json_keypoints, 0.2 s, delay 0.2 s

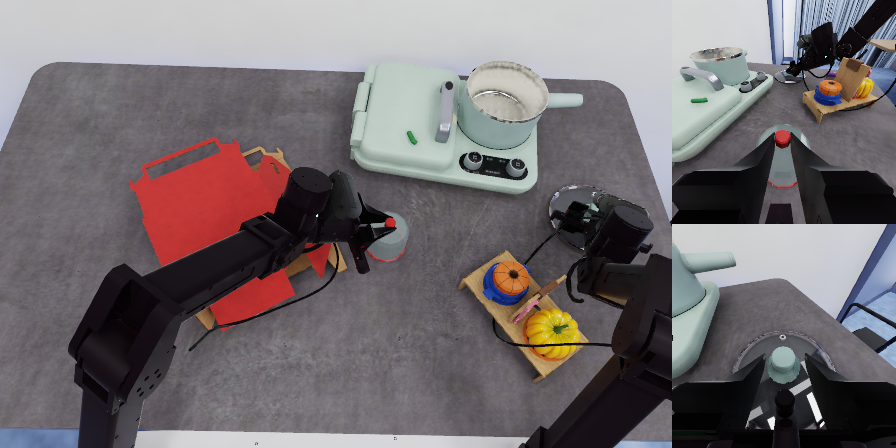R 461 -538 41, 79 -40 -47, -45 -89 0, 54. L 396 -117 117, 22 -89 -40, -97 -24 0, 19. Camera 0 2 850, 48 -4 -88, -2 -100 3
{"right": {"points": [365.8, -489.8, 97.1, 477.3, -504.3, 40.9, 444.0, -570.9, 41.3]}, "left": {"points": [369.3, -9.8, 164.2, 376.6, -121.5, 116.6, 414.8, -112.1, 116.7]}}

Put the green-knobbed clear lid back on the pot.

{"right": {"points": [367.2, -490.3, 95.3, 469.8, -522.4, 39.2, 454.2, -553.6, 39.4]}, "left": {"points": [369.3, -9.7, 164.1, 386.0, -119.1, 116.5, 405.4, -114.3, 116.6]}}
